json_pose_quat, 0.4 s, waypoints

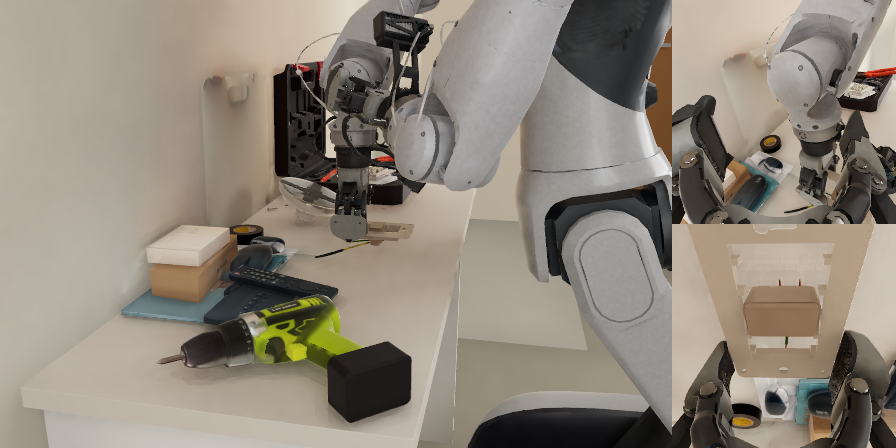R 317 152 56, -3 1 -100, 0 100 1, 80. L 280 261 301, 55 -81 21, -79 -59 -17, 92. Camera 80 1227 388, 24 -93 -28, -97 -24 -1
{"right": {"position": [0.317, 0.152, 0.056], "rotation": [0.013, 0.002, -1.000, -0.003], "gripper": 0.080}, "left": {"position": [0.280, 0.261, 0.301], "rotation": [0.300, 0.528, -0.341, 0.718], "gripper": 0.092}}

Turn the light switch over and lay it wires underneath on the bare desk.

{"right": {"position": [0.316, 0.153, 0.034], "rotation": [0.014, 0.001, -1.000, -0.003], "gripper": 0.039}, "left": {"position": [0.280, 0.261, 0.302], "rotation": [0.299, 0.529, -0.341, 0.718]}}
